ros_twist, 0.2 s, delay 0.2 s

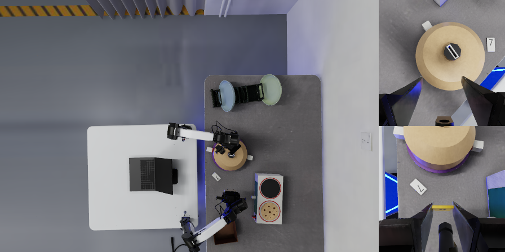R 277 -64 167, 7 44 -90, 100 -7 4, 30. L 270 212 192, 28 -28 -92, -73 -69 -1, 64. Camera 63 333 2005, -1 0 -100, 100 -2 -1

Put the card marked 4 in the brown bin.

right_twist: {linear: {x: -0.017, y: -0.140, z: -0.035}, angular: {x: -0.12, y: 0.00, z: 0.08}}
right_gripper: {position: 0.000}
left_twist: {linear: {x: 0.011, y: -0.037, z: -0.007}, angular: {x: 0.06, y: 0.06, z: -0.12}}
left_gripper: {position: 0.064}
